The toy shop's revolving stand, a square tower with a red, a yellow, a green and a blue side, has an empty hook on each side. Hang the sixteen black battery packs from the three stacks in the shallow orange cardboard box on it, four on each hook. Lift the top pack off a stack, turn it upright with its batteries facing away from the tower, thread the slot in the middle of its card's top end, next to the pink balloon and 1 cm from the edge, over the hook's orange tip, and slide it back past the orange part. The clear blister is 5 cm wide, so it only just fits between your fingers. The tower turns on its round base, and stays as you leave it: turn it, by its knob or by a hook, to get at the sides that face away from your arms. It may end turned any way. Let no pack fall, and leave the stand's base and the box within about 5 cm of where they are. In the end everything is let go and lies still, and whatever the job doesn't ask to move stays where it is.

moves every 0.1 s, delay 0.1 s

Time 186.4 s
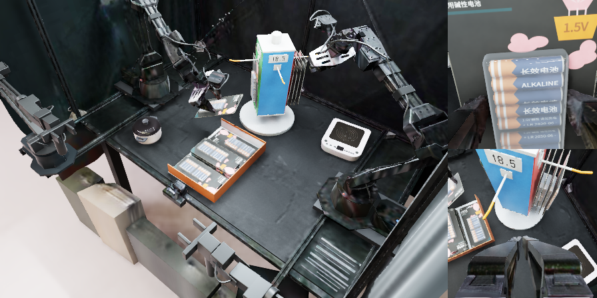C546 R571654483473581552411499455000 L495701499556583497461523411049

L490483513493494479490
L491485514493494479490
L494486514494494479490
L496487513494494479490
L498488513494494479490
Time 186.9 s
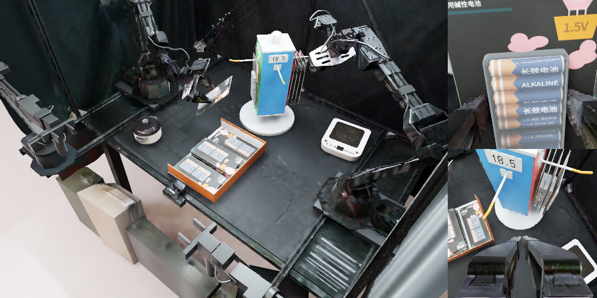C546 R571654483473581552411499455000 L490695507580560499483521404049

L499489514494495478490
L503489514494495478490
L505490513495495478490
L508492512496495479490
L510493512496495479490
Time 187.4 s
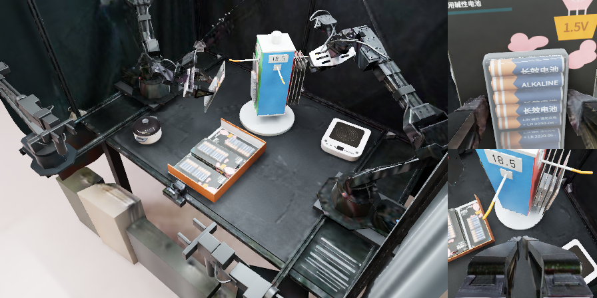C546 R571654483473581552411499455000 L491691515594533504500512401049

L512493511496494479490
L513494510496495480490
L510496507498496485490
L509498503500498491490
L509499501501500494490
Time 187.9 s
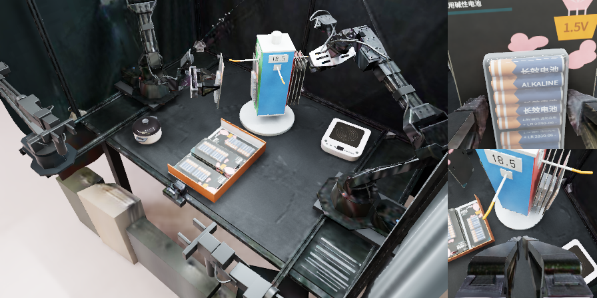C546 R571654483473581552411499455000 L495689520599508512511504401049

L510499501500500496490
L509499500500500496490
L508500500500500497490
L508499499500500496490
L508499499500500497490
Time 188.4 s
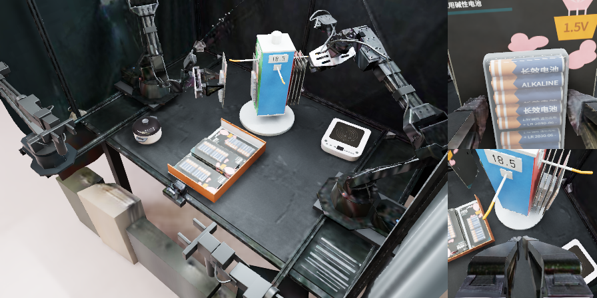C546 R571654483473581552411499455000 L498689521599504513513503401049

L505498498
L503498497
L501498496
L501498495
L501498495
L501498495
L501498496
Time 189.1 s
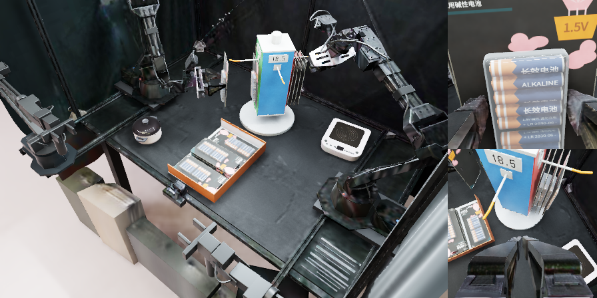C546 R571654483473581552411499455000 L500689522599502513513503401049

L501499498
L500499498
hold
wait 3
L503501500500500499490
L506501501501500498490
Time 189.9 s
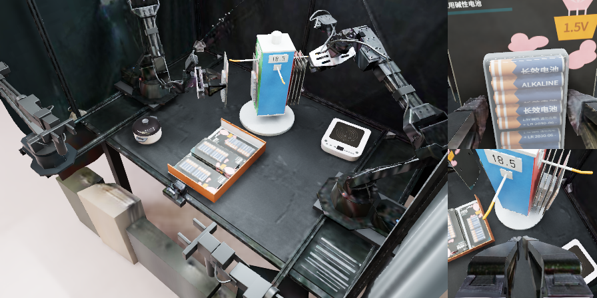C546 R571654483473581552411499455000 L500688521599501513513503401049

L509501502
L512501503
L513502502
L514504502
L516504503
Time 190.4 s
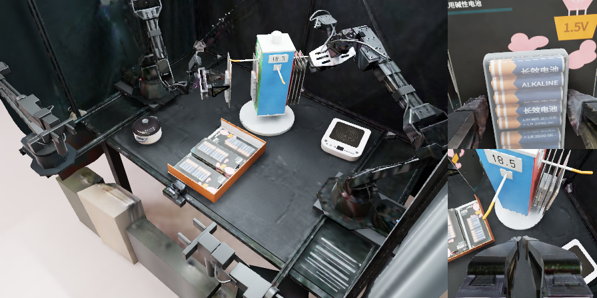C546 R571654483473581552411499455000 L504689521599499513513503401049

L517504503
L524502504
L527501504
L523501504
L519500504
